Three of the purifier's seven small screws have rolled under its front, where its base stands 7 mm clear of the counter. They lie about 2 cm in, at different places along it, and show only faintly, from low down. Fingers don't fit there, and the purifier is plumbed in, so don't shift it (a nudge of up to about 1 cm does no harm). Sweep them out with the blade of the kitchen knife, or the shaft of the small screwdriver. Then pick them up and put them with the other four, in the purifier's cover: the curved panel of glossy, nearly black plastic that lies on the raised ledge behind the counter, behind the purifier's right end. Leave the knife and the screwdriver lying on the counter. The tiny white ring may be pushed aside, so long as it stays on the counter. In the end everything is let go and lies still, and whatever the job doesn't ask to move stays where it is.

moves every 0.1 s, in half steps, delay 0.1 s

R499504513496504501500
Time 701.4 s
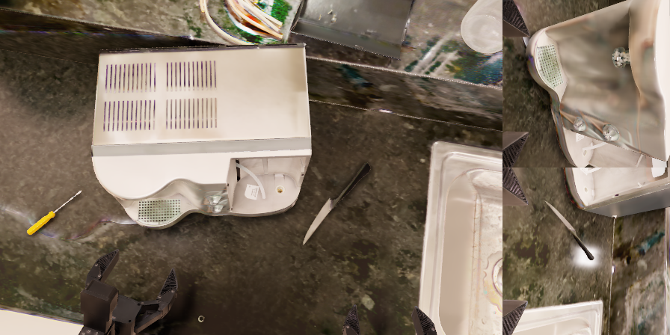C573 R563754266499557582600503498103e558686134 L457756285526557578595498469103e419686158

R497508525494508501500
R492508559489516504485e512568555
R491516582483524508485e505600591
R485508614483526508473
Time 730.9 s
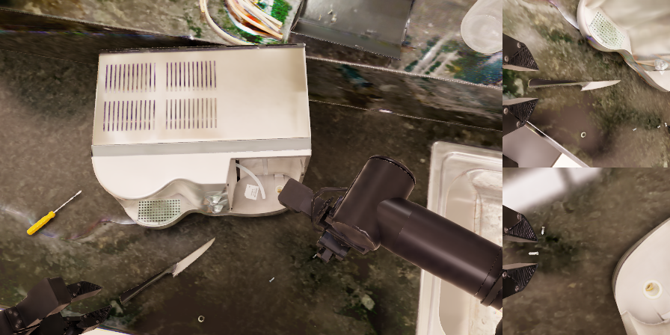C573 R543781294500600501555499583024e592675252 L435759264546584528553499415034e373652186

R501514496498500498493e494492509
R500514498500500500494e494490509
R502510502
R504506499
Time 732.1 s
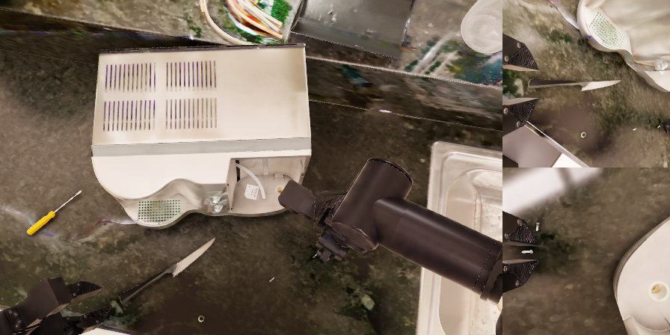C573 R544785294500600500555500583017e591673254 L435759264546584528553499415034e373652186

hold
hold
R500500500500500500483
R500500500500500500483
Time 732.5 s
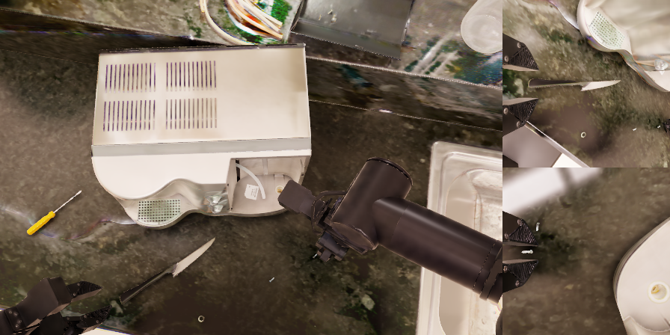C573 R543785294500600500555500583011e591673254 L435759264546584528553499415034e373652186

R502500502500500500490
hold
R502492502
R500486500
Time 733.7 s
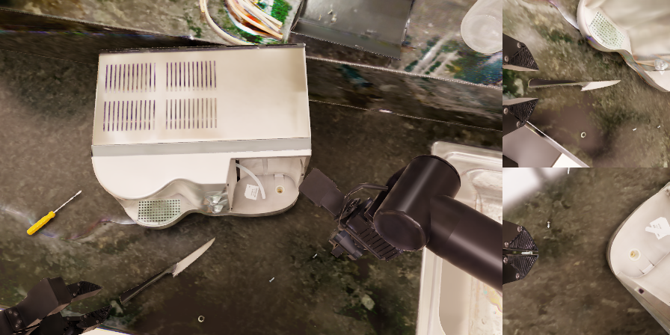C573 R547763297494599514567493574003e604667247 L435759264546584528553499415034e373652186

R502480500
R498490502
R496496501
R496496501
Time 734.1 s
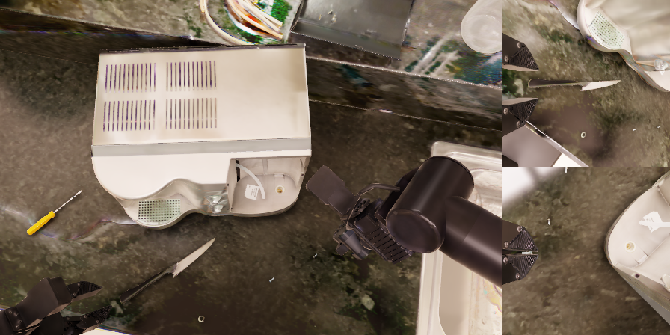C573 R547761297494599515569493573003e607665245 L435759264546584528553499415034e373652186

hold
hold
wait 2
R500490510504504501498
R500480520509508504498
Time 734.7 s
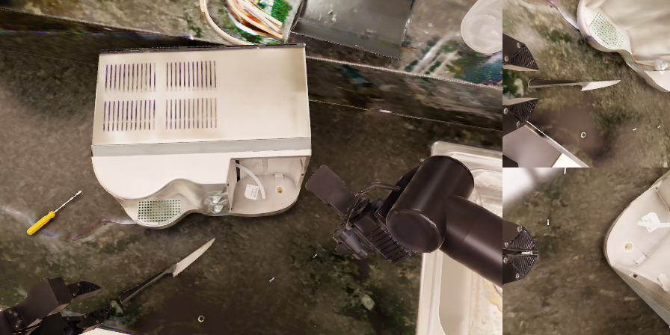C573 R547760298493598517569493572003e607664244 L435759264546584528553499415034e373652186

R503456542516518509498
R504436558523526513498
R503424573528532516498
R504420575528534516498
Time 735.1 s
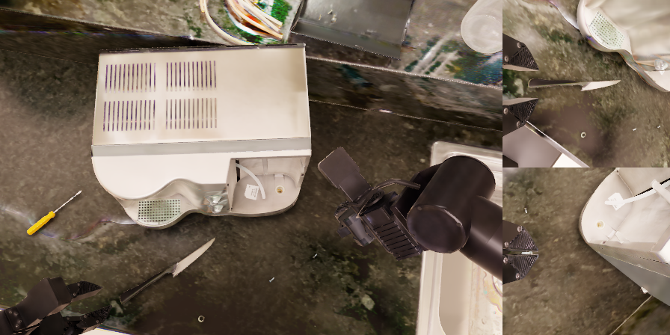C573 R547747310489593534581489557003e611663241 L435759264546584528553499415034e373652186

R505418579530534516498
R505420579530532516498
R503428581528530516498
R502432587526528515498
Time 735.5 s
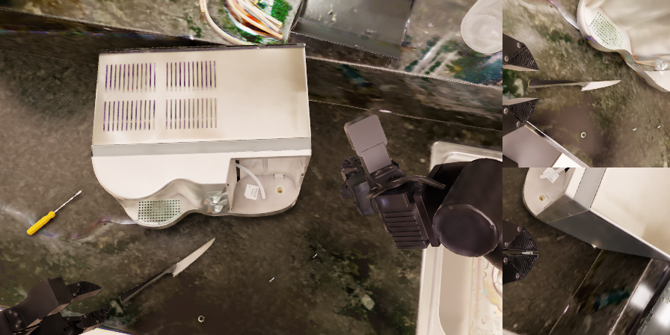C573 R548732325489584554593489536003e613662238 L435759264546584528553499415034e373652186

R504442593521526514498e481524516
R501448598519524512498e471528527
R502462604517520511498
R501468608516516509498
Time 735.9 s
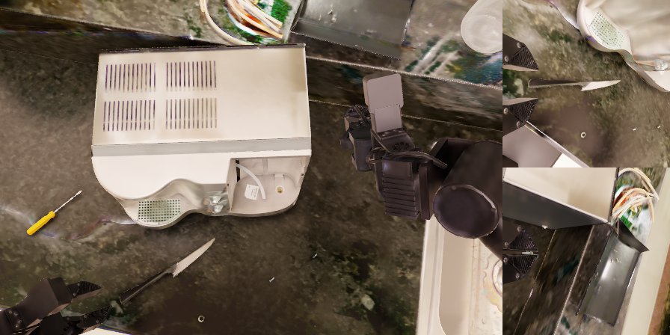C573 R548720345493573568598493517003e609665241 L435759264546584528553499415034e373652186

R503474612514514507498
R502478614509512506498
R504482616509512504498
R504484616509512504498e426500555
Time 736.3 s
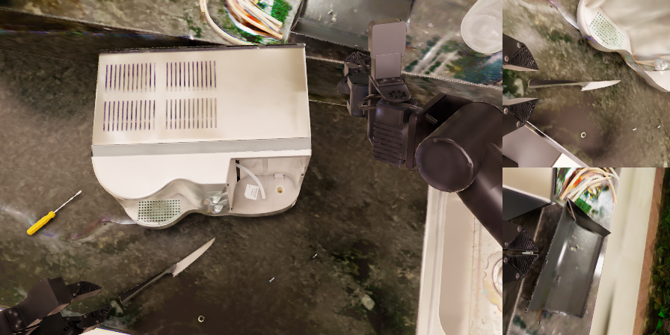C573 R549714371497565576600498506003e597666253 L435759264546584528553499415034e373652186

R501510602507510505498e423506549
R498530588505508505498
R504556565
R502566549
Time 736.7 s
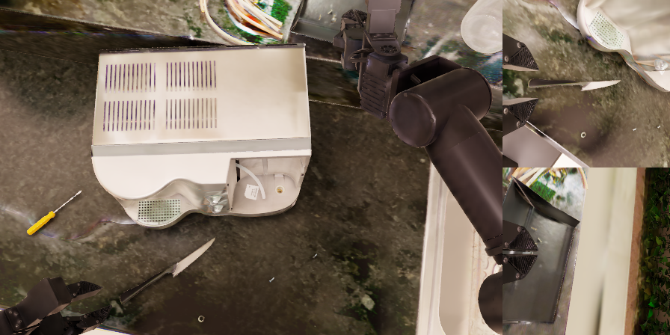C573 R549718390498561579600501502003e583666261 L435759264546584528553500415034e373652186

R503570534
R502564528
R504546518
R504532509
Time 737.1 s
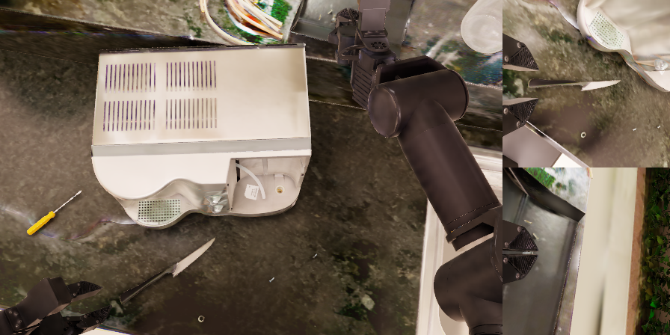C573 R549729396498562579600501501003e572667265 L435759264546584528553500415034e373652186

R503514505
R502506502
hold
hold
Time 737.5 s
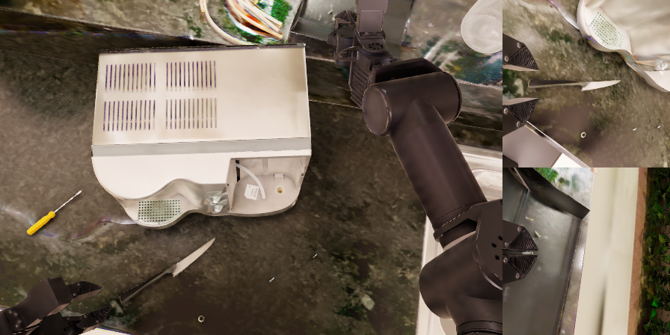C573 R549731397499562579600501501003e568667266 L435759264546584528553500415034e373652186

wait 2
R500500500500500500521
R500500500500500500521
R500500500500500500517
R500500500500500500507
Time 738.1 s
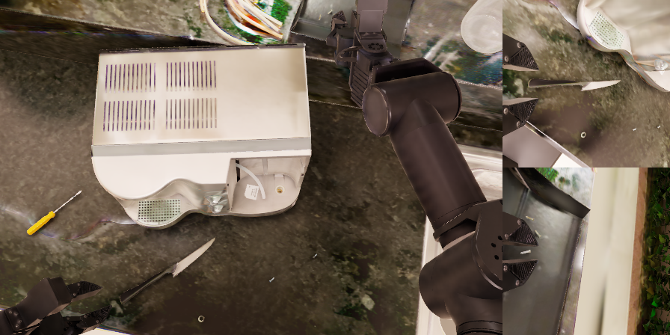C573 R549731397499562579600500501021e568667266 L435759264546584528553500415034e373652186

hold
hold
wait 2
R501490494
R500478490
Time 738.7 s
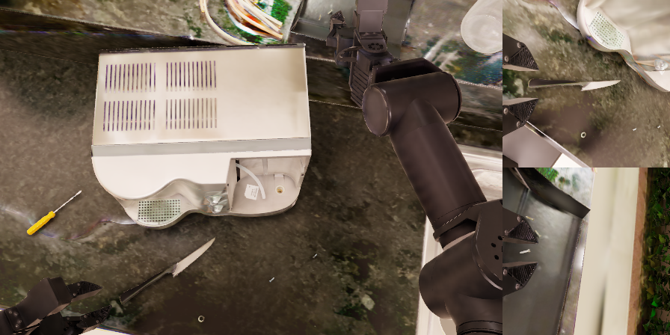C573 R549730397499562579600500501023e571667265 L435759264546584528553500415034e373652186

R503452475
R502430463
R502424434498502500500
R499426410494502501500
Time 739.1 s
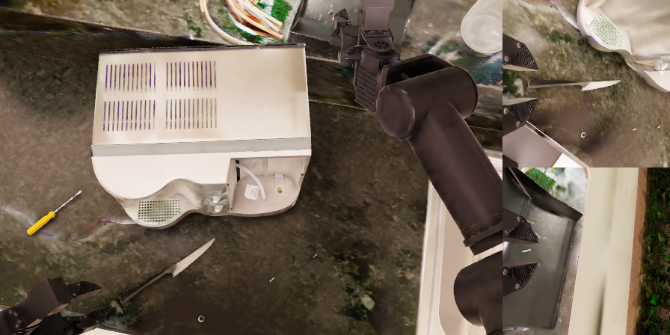C573 R550720390501562578600500500023e581667262 L435759264546584528553500415034e373652186

R497466388491502504500
R496498378489506504500
R492526367485506505500e550556436
R492528369487506505500e541556434
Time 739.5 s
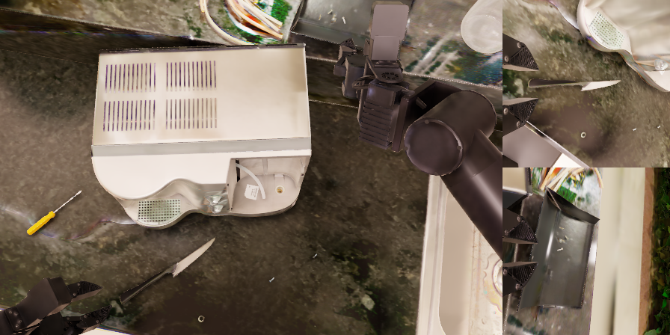C573 R550714364503569573600501494023e597671251 L435759264546584528553500415034e373652186

R493536371483508508500
R493542373481508506500
R491550379481510506500
R489558380477512507500
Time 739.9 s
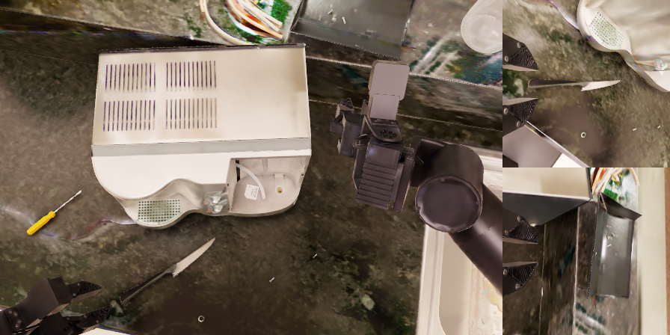C573 R548722339505577564599504487023e603680239 L435759264546584528553500415034e373652186

R485568383473512508500
R486574388473514508500
R483582391471516508500
R481588392469516509500
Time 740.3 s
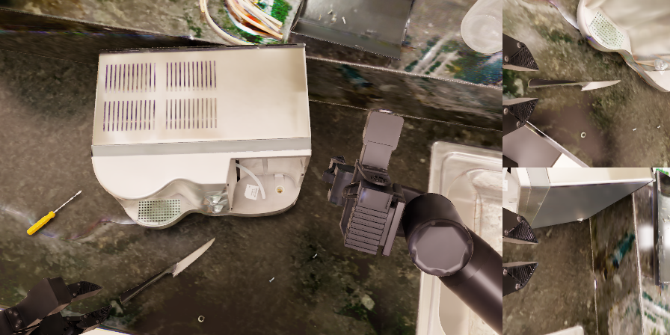C573 R546735317507588547596506475023e604687230 L435759264546584528553500415034e373652186

R480592396469516509500
R480594398467516509500
R477604411465516509500e492520481
R478612425465518509500e487518495
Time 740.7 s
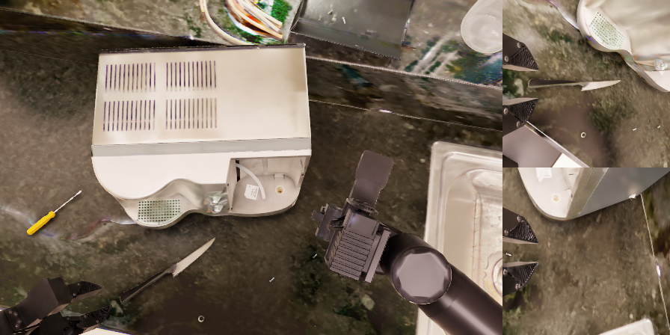C573 R542754298505597525592506461023e602693225 L435759264546584528553500415034e373652186

R483608450469516507500
R483600469473514508500
R485582479477512507500
R490566484480510504500
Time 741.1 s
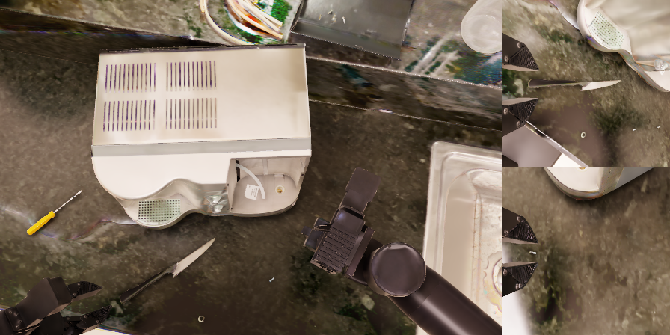C573 R539774291501600506587502451023e598696226 L435759264546584528553500415034e373652186

R492544490488506503500e490496521
R494528491492504502500e498488521
R504510499
R504502501
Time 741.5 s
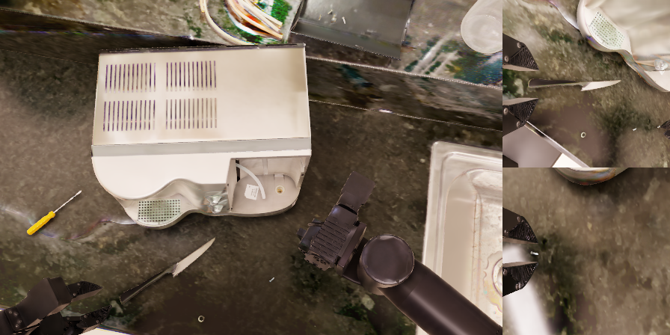C573 R537780289500600500585500448023e596697229 L435759264546584528553500415034e373652186

hold
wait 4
R500506498
R498512498
R499514496
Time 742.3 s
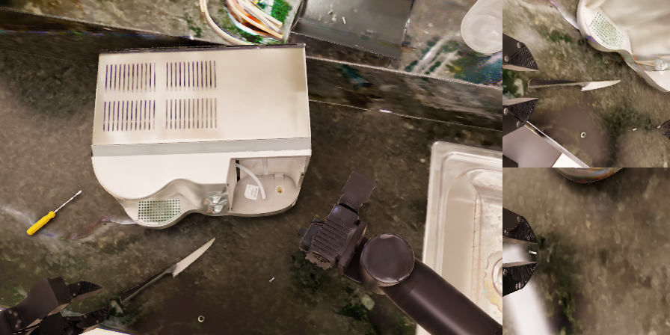C573 R537781289500600500585500448023e596696229 L435759264546584528553500415034e373652186

R497514497500498500494
R499516494500498500494e504490511
R497514495500500500495e505488513
R504508499
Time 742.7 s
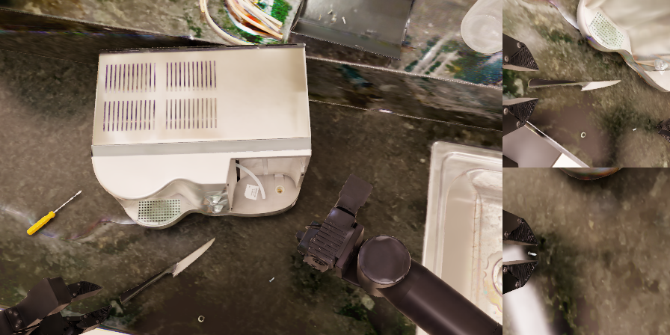C573 R537784288499600500585500448018e595696230 L435759264546584528553500415034e373652186

R500504502
R502506500
R500506500
R500506500e503490512
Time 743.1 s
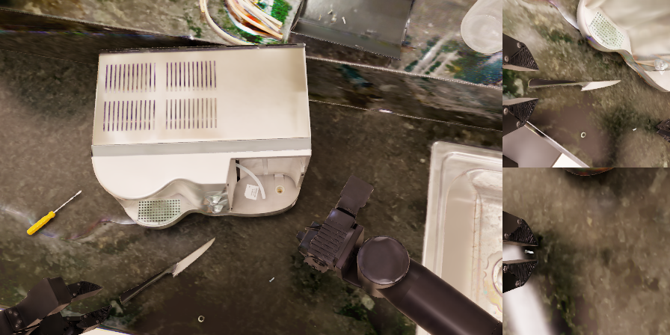C573 R537785288500600500585500448017e596695231 L435759264546584528553500415034e373652186

R500500500
R500500500
hold
hold
